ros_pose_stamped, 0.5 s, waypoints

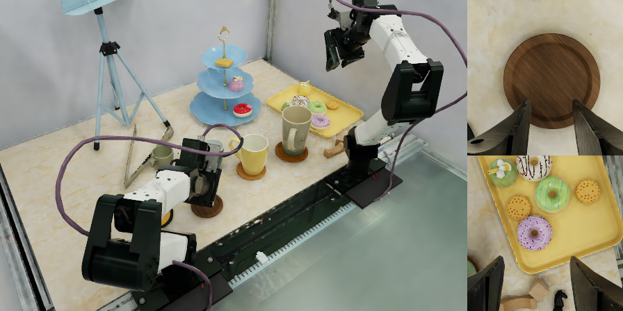R 228 -406 244, 68 -18 -71, -25 -97 0, 52. L 151 137 45, 42 -52 -74, -78 -62 0, 33. Camera -439 467 797, 61 -44 -66, -59 -81 0
right_pose: {position: {x: 0.2281, y: -0.4058, z: 0.2441}, orientation: {x: 0.916, y: -0.118, z: 0.380, w: 0.050}}
right_gripper: {position: 0.0521}
left_pose: {position: {x: 0.1509, y: 0.1365, z: 0.0446}, orientation: {x: 0.842, y: -0.404, z: 0.322, w: 0.156}}
left_gripper: {position: 0.0333}

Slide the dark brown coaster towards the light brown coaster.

right_pose: {position: {x: 0.2280, y: -0.4055, z: 0.2443}, orientation: {x: 0.916, y: -0.118, z: 0.380, w: 0.050}}
left_pose: {position: {x: 0.1570, y: 0.1305, z: 0.0179}, orientation: {x: 0.843, y: -0.390, z: 0.337, w: 0.157}}
left_gripper: {position: 0.0341}
